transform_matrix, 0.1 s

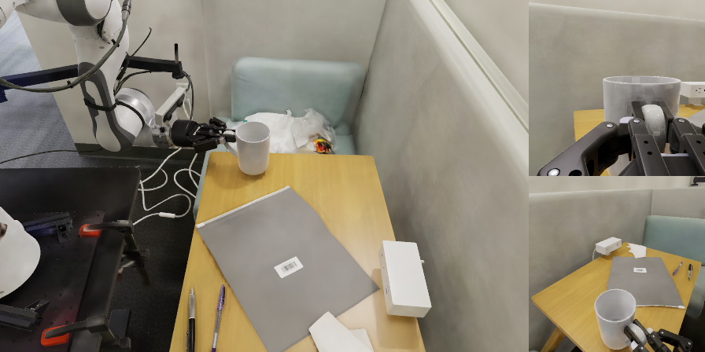R 410 376 108, 92 -35 16, -36 -93 1, 20. Camera 435 -380 713, 5 70 -71, 100 -8 0
matrix: -0.148 -0.359 0.922 0.410 0.073 -0.933 -0.352 0.376 0.986 0.015 0.164 0.108; gripper: 0.020

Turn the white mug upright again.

matrix: -0.142 -0.274 0.951 0.410 0.040 -0.962 -0.271 0.374 0.989 0.000 0.148 0.099; gripper: 0.001
